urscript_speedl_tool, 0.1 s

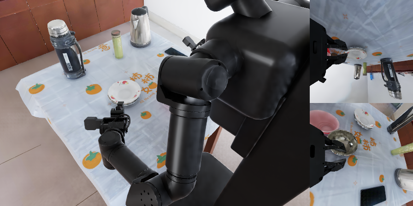R 139 857 997, -54 83 13, 60 26 76, 29. L -161 793 684, -3 49 87, -2 -87 49, 13. Camera 909, 0 75 67, 100 0 0

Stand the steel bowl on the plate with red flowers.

speedl(in_tool([-0.003, 0.000, 0.010, 0.00, 0.00, 0.00]), a=5) # right
rq_move(173) # right
speedl(in_tool([0.000, 0.005, -0.028, 0.00, 0.00, 0.00]), a=5) # left
rq_move(220) # left
